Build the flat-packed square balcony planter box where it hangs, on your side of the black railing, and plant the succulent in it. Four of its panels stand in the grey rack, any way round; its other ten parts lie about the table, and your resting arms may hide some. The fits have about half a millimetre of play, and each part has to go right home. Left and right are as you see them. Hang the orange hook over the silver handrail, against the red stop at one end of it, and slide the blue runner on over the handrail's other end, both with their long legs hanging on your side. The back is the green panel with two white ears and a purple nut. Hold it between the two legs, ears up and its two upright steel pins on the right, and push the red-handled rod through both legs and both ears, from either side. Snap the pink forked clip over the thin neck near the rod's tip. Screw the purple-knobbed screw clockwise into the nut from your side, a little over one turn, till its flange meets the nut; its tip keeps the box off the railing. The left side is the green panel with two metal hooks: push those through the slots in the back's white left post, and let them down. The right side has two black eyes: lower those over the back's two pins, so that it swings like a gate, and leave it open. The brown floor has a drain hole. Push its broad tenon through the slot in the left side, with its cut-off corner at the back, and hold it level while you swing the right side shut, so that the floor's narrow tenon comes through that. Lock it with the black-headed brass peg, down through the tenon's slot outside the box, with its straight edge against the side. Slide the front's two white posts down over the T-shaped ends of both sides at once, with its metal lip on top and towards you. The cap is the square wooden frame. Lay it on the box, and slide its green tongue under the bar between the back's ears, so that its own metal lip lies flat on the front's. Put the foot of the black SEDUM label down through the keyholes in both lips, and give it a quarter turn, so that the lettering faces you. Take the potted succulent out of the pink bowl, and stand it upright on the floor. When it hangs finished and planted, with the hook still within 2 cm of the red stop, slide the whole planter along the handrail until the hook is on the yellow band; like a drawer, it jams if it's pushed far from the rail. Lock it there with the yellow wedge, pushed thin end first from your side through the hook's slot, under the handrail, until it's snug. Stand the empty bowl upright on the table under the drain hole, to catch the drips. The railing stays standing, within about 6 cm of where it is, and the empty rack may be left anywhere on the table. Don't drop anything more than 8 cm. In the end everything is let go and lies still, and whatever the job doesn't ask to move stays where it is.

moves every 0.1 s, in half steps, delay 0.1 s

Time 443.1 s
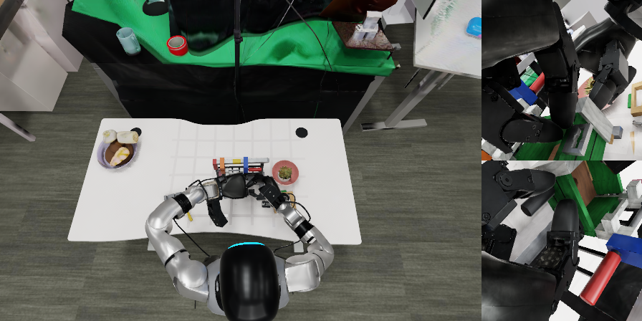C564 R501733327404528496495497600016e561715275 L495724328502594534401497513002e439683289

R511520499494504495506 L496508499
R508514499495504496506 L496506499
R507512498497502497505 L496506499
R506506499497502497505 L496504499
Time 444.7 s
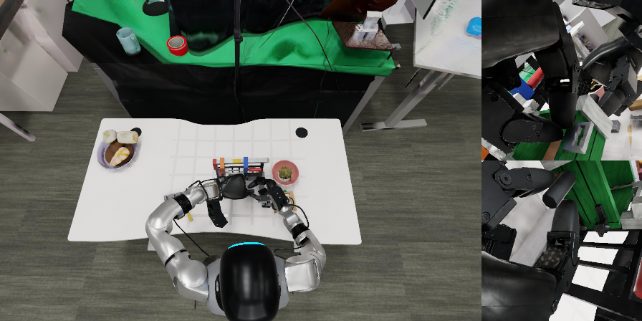C564 R502740328400509497497501600017e556719273 L494726328499594533401495512002e439683289

R498496499502498501505
R498498499502498501505
R497498497502498501505
R497498500502500501505
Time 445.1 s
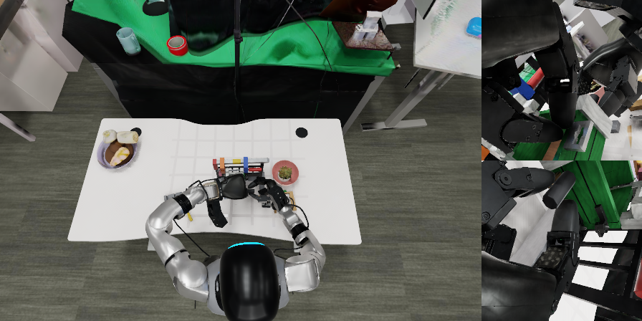C564 R503740328400508497497501600017e555719273 L494726328499594533401495513002e439683289

R496498499499500502505
R497500497499500502505
R497500497500498500505
R498498499500498500505
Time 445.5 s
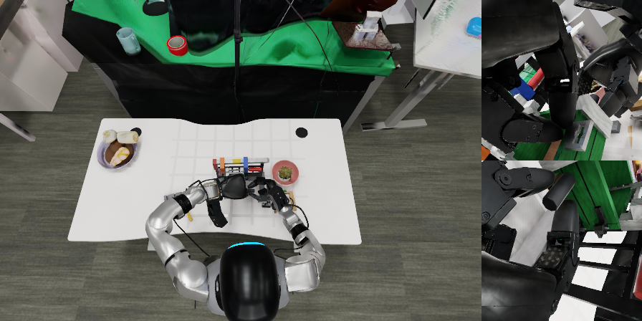C564 R502739328400507497497501600018e555719273 L494725328500594533401495513002e439683289

R498500499500500500505
R500500500500500500505
R500500500500500500505
R500500500500500500505
R507500501
R516500500
R518500500 L500502500
R521498500 L500504500
R517498501 L500506500
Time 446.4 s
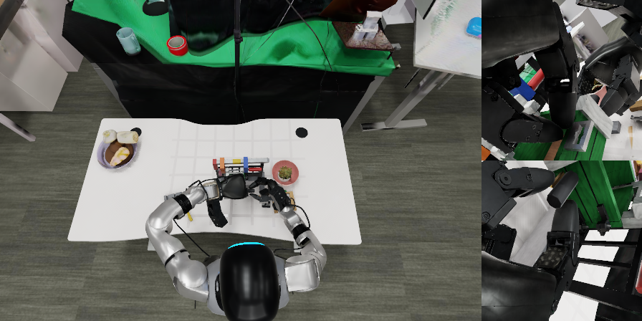C564 R504740328400507496496501600018e556719272 L494725328500594533401495512002e439683289

R513500500 L501510498
R506498502 L500514497
R506500502 L501518496
R506502502 L499518494
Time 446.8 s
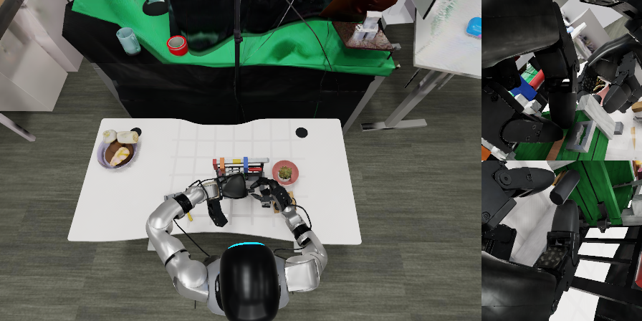C564 R505739328400507496496500600018e557719272 L495726329500594534401496512002e440683289

R506502502 L499516494
R504502501 L499512494
L499512494
L499510494
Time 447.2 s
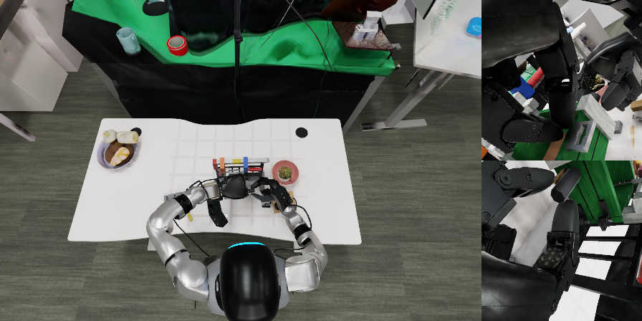C564 R505739328400507496496501600018e557719272 L495726329500594534401496512002e440684290

L499510494
L499510494
L498508496
L498506496
L498506496
L498506496
L497506497
L497506497
L497504497
L498504496
L498504496
L497504497
L497504497
L497504497
R513498500 L497498497
R524496502 L497494497
